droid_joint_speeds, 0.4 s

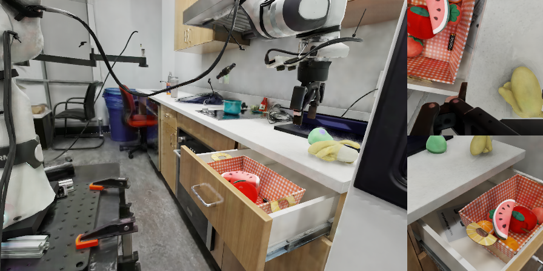R joints -11 28 6 -94 0 128 65, 699 -57 110, 8 5 -100, 94 33 9, 88. Camera 214 -469 213, 37 89 -28, 93 -37 6

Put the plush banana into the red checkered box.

[-0.04, 0.29, 0.00, 0.46, 0.01, -0.14, -0.15, 0.00]
